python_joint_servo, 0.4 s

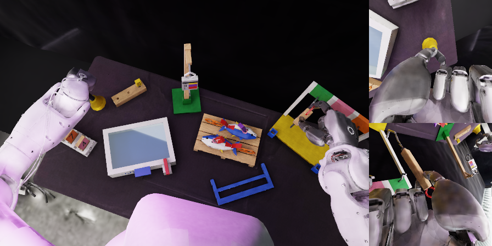R joints 54 -63 45 104 -85 5 -29, 558 -226 281, 43 50 -75, -86 48 -17, 17, tips -47 -81 193, -46 -107 194, -27 -77 97, -7 -80 91, 11 -88 81. L joints 59 -69 29 83 -121 33 -15, 493 489 130, -6 36 -93, 94 34 7, 16, tips -46 82 191, -46 108 192, -27 77 97, -6 80 92, 12 87 83. Camera 179 28 1032, 32 10 -94, 28 -96 0
right.servo_j([0.945, -1.095, 0.790, 1.811, -1.481, 0.084, -0.511])
right.gripper.move(0.017)
right.move_thumb(-0.047, -0.081, 0.193)
right.move_index(-0.046, -0.107, 0.194)
right.move_middle(-0.027, -0.077, 0.097)
right.move_ring(-0.007, -0.080, 0.091)
right.move_little(0.011, -0.088, 0.081)
left.servo_j([1.022, -1.197, 0.498, 1.454, -2.104, 0.579, -0.254])
left.gripper.move(0.016)
left.move_thumb(-0.046, 0.082, 0.191)
left.move_index(-0.046, 0.108, 0.192)
left.move_middle(-0.027, 0.077, 0.097)
left.move_ring(-0.006, 0.080, 0.092)
left.move_little(0.012, 0.087, 0.083)

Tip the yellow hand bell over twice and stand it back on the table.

right.gripper.move(0.000)
right.move_thumb(-0.048, -0.080, 0.194)
right.move_index(-0.045, -0.107, 0.194)
left.servo_j([1.110, -1.109, 0.439, 1.403, -2.223, 0.762, -0.231])
left.gripper.move(0.000)
